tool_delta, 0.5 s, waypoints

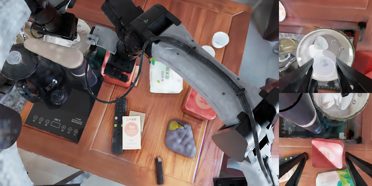R -63 523 234, -42 90 9, 27 3 96, 98. L -221 522 325, 0 97 23, 98 5 -21, 54. Camera 626, 2 97 25, 100 -2 0

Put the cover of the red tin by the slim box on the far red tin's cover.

R502483492499502501501 L499501505500499500495
